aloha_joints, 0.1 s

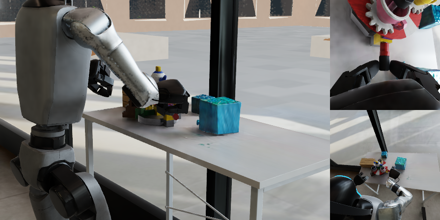R joints -33 -28 57 -6 15 66 -69, 330 -86 62, 53 37 -76, 84 -21 49, 16, tips -24 68 123, -23 90 116, -53 38 50. L joints -50 70 -115 -13 42 47 71, 259 144 90, 64 -20 -74, 12 -93 36, 2, tips 19 79 118, 20 86 120, 50 39 48. Camera -589 -1060 372, 65 72 -22, 74 -67 1
[-0.869, 1.216, -1.998, -0.223, 0.727, 0.827, 1.241, 0.02, 0.019, 0.079, 0.118, 0.020, 0.086, 0.120, 0.050, 0.039, 0.048, -0.570, -0.488, 0.993, -0.112, 0.264, 1.147, -1.202, 0.17, -0.024, 0.068, 0.123, -0.023, 0.090, 0.116, -0.053, 0.038, 0.050]

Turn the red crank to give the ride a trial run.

[-0.869, 1.216, -1.998, -0.223, 0.727, 0.827, 1.241, 0.48, 0.021, 0.067, 0.121, 0.023, 0.095, 0.124, 0.050, 0.039, 0.048, -0.572, -0.484, 0.988, -0.105, 0.267, 1.147, -1.203, 0.36, -0.025, 0.063, 0.124, -0.024, 0.093, 0.117, -0.053, 0.038, 0.050]
